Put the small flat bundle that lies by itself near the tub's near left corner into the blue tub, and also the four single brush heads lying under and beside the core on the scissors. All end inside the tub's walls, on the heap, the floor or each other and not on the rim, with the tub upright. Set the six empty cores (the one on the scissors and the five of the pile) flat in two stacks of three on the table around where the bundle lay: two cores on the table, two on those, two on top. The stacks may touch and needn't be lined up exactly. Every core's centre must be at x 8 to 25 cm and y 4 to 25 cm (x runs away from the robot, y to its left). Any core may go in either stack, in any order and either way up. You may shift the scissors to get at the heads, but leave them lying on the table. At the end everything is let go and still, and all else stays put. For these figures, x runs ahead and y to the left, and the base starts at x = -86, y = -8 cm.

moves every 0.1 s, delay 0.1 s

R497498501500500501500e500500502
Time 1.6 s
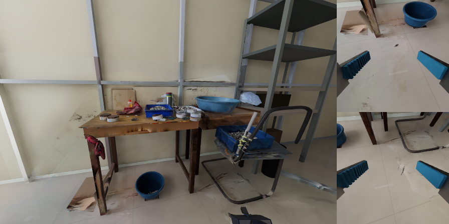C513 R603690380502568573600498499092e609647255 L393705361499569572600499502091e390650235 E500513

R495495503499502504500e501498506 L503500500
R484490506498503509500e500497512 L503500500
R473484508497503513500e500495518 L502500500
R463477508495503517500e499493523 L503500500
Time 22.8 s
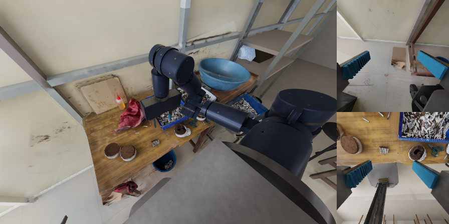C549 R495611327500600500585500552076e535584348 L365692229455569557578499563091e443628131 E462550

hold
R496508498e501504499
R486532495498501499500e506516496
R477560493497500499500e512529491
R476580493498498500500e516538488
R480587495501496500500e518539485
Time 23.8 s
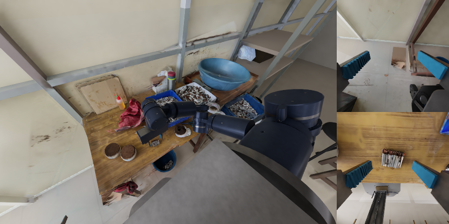C549 R483655322500600500581500558076e544603341 L365692229455569557578499563091e443628131 E462550

hold
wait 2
R500501500500502500500
R500501501500504500500
R500501501500503500500
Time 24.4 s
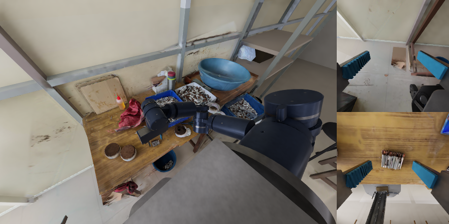C549 R483656323500600500582500557076e544604341 L365692229455569557578499563091e443628131 E462550

R500502500500504500500
R500502500500505500500
R500501500500504500500
R500501501500504500500e499506493
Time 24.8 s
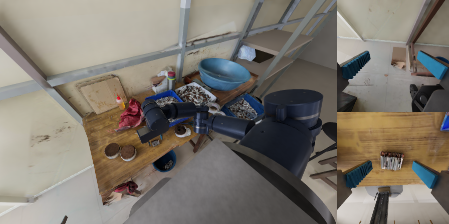C549 R483657323500600500585500552076e544604341 L365692229455569557578499563091e443628131 E462550

R500502501500505500500e499507492
R500502500500504500500
R500502500500504500500
R500502500500505500500
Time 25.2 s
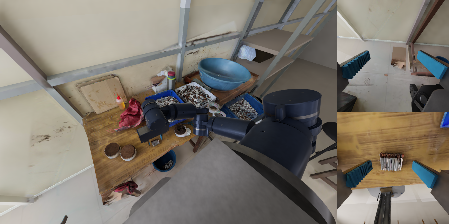C549 R483657324500600500588500547076e544606339 L365692229455569557578499563091e443628131 E462550

R500502500500504500500
hold
R500502500
hold
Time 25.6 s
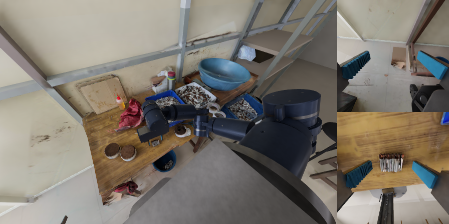C549 R483658324500600501590500544076e544607338 L365692229455569557578499563091e443628131 E462550

R500502500
R500502500
hold
R500502500
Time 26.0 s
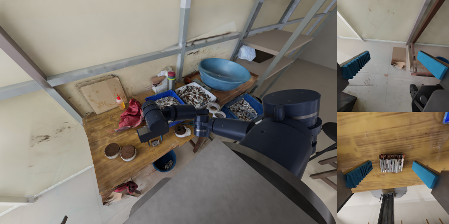C549 R483658324500600500590500543076e545607338 L365692229455569557578499563091e443628131 E462550

R500502500
R500501500
R500502499
R500502499
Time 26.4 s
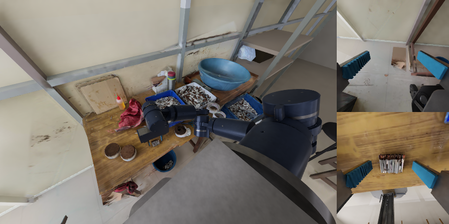C549 R483659324500600500590500543076e545607338 L365692229455569557578499563091e443628131 E462550

hold
R500501500
R500502500
hold
R500502500
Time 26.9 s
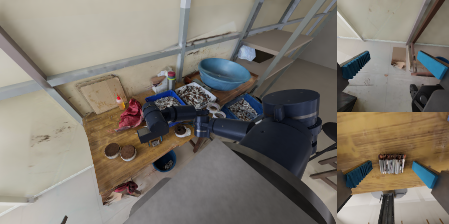C549 R483660323500600500590500543076e545608338 L365692229455569557578499563091e443628131 E462550

R500502501
R500502500
R500502500
R500502500
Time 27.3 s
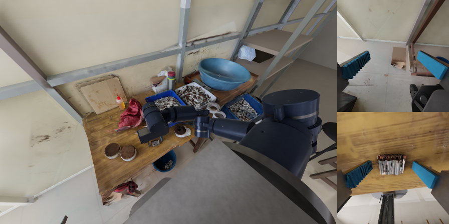C549 R483661323500600500590500543076e545608338 L365692229455569557578499563091e443628131 E462550

hold
R500501500
R500501500
R500501500
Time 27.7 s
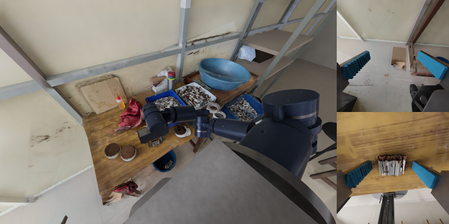C549 R483661323500600500590500543076e545608338 L365692229455569557578499563091e443628131 E462550

R500502500
hold
R500501500
R500502500
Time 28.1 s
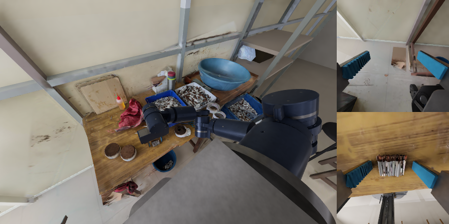C549 R483662323500600500590500543076e546608338 L365692229455569557578499563091e443628131 E462550

hold
R501501500
R500501500
R500502500
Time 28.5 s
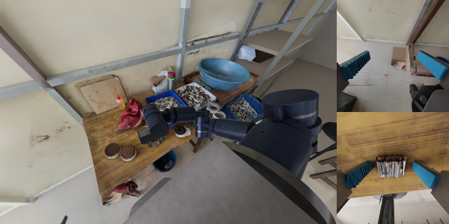C549 R483663324500600500590500543076e546609338 L365692229455569557578499563091e443628131 E462550

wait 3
R500499500
R500498500
hold
R500500500500500500460
R500500500500500500460
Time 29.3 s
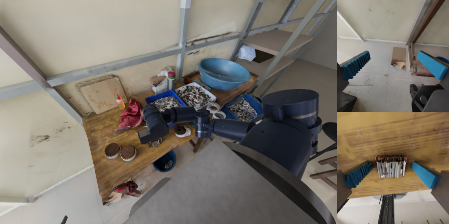C549 R483663324500600500590500543067e546609338 L365692229455569557578499563091e443628131 E462550

R500499500500500500477
R500499500500500500490
R500500500500500500490
R500500500500500500490
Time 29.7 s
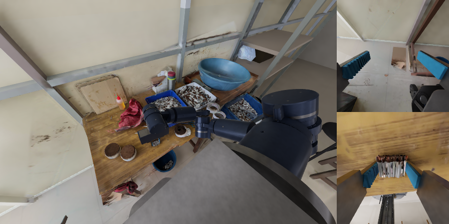C549 R483663324500600500590500543046e546608338 L365692229455569557578499563091e443628131 E462550

R500486500
R500472500
R500460502
R501453504
R508460519
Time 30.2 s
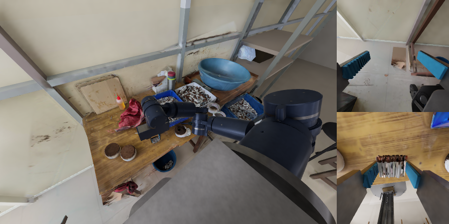C549 R484650324500600500590500543045e543604340 L365692229455569557578499563091e443628131 E462550

R515468532
R519471537
R519472537
R511484522
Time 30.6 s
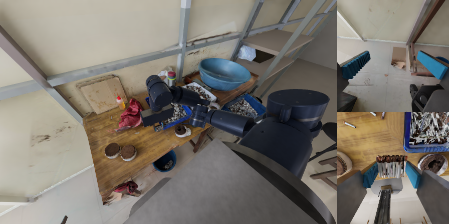C549 R489636337500600500590500543045e544598347 L365692229455569557578499563091e443628131 E462550

R503495506
hold
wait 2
R503503504
R505506509
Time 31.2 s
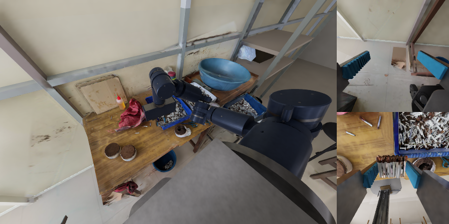C549 R491634341500600501590500543045e547595350 L365692229455569557578499563091e443628131 E462550

R506508511
R506507511
R506507511
R504505508
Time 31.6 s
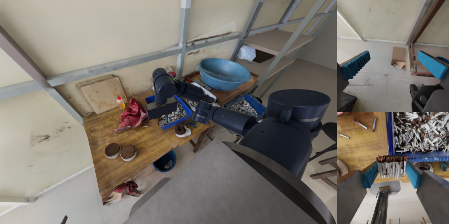C549 R494637345500600500590500543045e550596351 L365692229455569557578499563091e443628131 E462550

R504506508
R505507509
R506507511
R506507511
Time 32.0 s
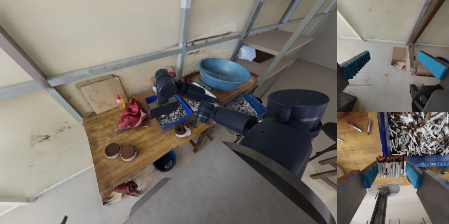C549 R495639349500600500590500543046e554597352 L365692229455569557578499563091e443628131 E462550

R506507511
R506507511
R506507511
R506508510
